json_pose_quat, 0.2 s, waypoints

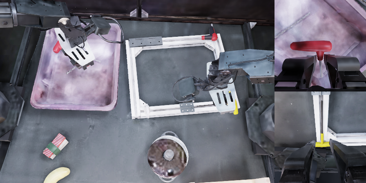R 59 -267 91, 3 -22 -98, 99 13 0, 25. L 141 179 121, 0 2 -100, -77 -64 -1, 13. Camera -232 -25 778, 40 2 -92, 5 -100 0
{"right": {"position": [0.059, -0.267, 0.091], "rotation": [0.084, 0.655, 0.748, -0.072], "gripper": 0.025}, "left": {"position": [0.141, 0.179, 0.121], "rotation": [0.009, -0.906, 0.424, 0.004], "gripper": 0.013}}

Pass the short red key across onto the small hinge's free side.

{"right": {"position": [0.068, -0.253, 0.121], "rotation": [0.078, 0.684, 0.722, -0.072], "gripper": 0.031}, "left": {"position": [0.141, 0.162, 0.123], "rotation": [0.003, -0.866, 0.500, -0.004], "gripper": 0.000}}
